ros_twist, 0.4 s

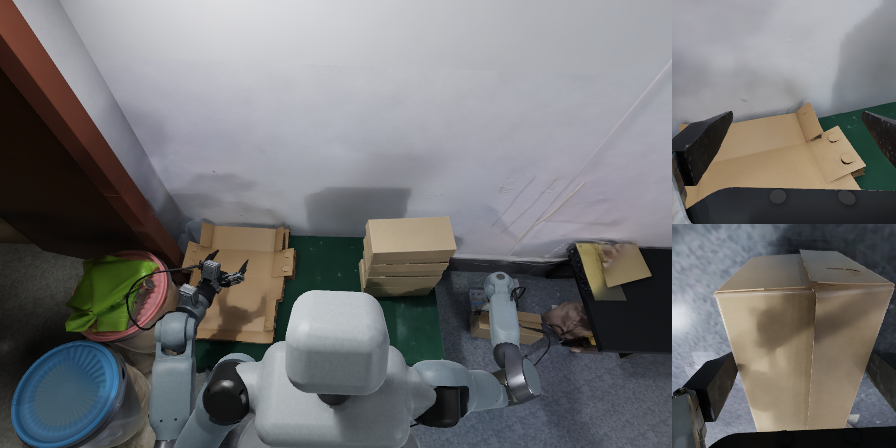R 379 -622 110, -6 -26 -96, 99 -11 -3, 91. L 417 325 516, 92 -28 -29, -29 -96 1, 101. Camera -143 9 1606, 53 0 -85, 3 -100 2

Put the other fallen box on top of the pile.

right_twist: {linear: {x: 0.018, y: 0.044, z: -0.004}, angular: {x: 0.00, y: 0.01, z: -0.74}}
right_gripper: {position: 0.084}
left_twist: {linear: {x: 0.000, y: 0.000, z: 0.000}, angular: {x: 0.00, y: 0.00, z: 0.00}}
left_gripper: {position: 0.101}
